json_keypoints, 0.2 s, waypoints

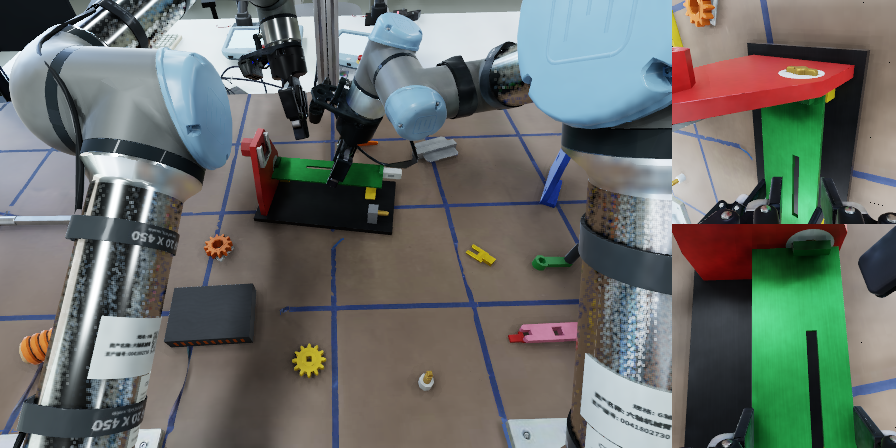R 595 -10 67, 6 33 -94, 98 -18 0, 68. L 658 58 124, -58 -16 -80, 82 -15 -56, 29. Camera -16 -11 612, 65 0 -76, -2 -100 -2
{"right": {"points": [588.1, -49.2, 180.2, 551.8, -1.8, 67.2, 638.7, -17.8, 67.1]}, "left": {"points": [727.1, 77.0, 220.1, 677.8, 54.4, 110.2, 637.6, 61.8, 137.9]}}

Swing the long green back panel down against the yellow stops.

{"right": {"points": [587.6, -47.0, 180.5, 572.2, -3.5, 67.2, 619.6, -12.2, 67.6]}, "left": {"points": [727.2, 76.9, 219.9, 678.1, 54.3, 109.9, 637.3, 61.8, 137.9]}}
